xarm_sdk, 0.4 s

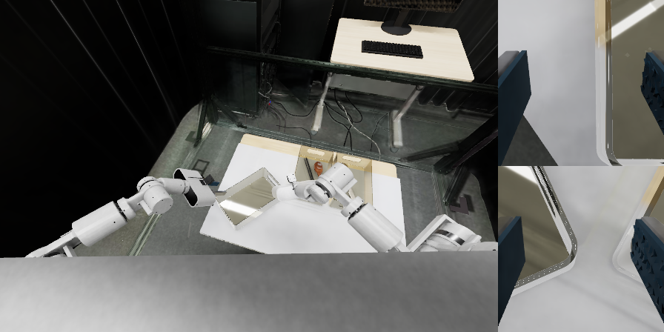R 479 -137 109, 52 11 -85, 18 -98 -2, 45. L 487 137 102, 37 -53 -76, -82 -58 0, 47. Base. Camera 60 -1 887, 56 2 -83, -1 -100 -3
right.set_servo_cartesian([479.1, -137.5, 108.9, -178.9, -32.1, 9.9])
right.set_gripper_position(404)
left.set_servo_cartesian([487.0, 137.3, 102.3, 179.7, -40.5, -54.6])
left.set_gripper_position(424)
base.move(0.0, 0.0, 0.0)

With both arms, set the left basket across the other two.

right.set_servo_cartesian([430.5, -27.8, 108.3, -180.1, -39.0, 21.9])
right.set_gripper_position(407)
left.set_servo_cartesian([486.5, 127.6, 105.3, 179.5, -40.8, -55.7])
left.set_gripper_position(408)
